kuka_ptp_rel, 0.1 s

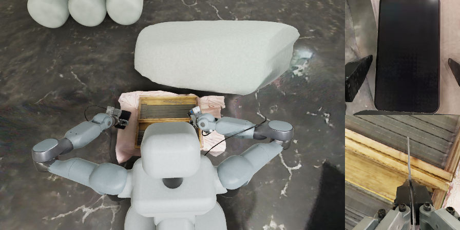R joints 9 36 -69 114 105 -30 45, 482 -137 309, 48 16 -86, 42 -91 6, 4. L joints -13 -22 78 -92 -90 28 -8, 537 348 256, 48 -16 -86, -31 -95 0, 93. Camera -169 -9 1533, 50 0 -87, -3 -100 -2

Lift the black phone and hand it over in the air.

R: PTP_REL {A1 1.37, A2 1.66, A3 -0.88, A4 -1.84, A5 -1.21, A6 -1.56, A7 -2.38}
R: GRIP(0.0)
L: PTP_REL {A1 -0.29, A2 -0.03, A3 0.17, A4 0.04, A5 -0.10, A6 0.04, A7 0.00}
L: GRIP(51.4)
